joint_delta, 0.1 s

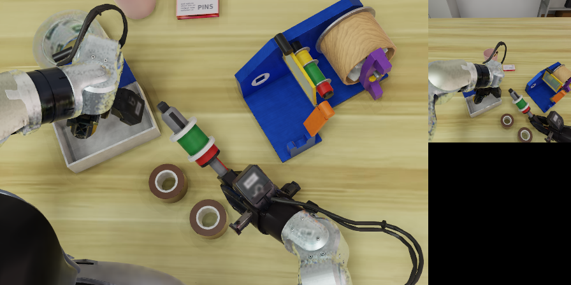R joints 21 -32 8 -22 12 15 40, 202 -98 57, 55 68 -48, -75 66 6, 20. L joints -89 17 -114 31 -23 51 -73, 287 123 62, -15 41 -90, 98 -4 -18, 36. Camera 1 -204 877, 30 15 -94, 6 -99 -14

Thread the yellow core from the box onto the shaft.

R500500500500500500500480 L475565523412503426536497
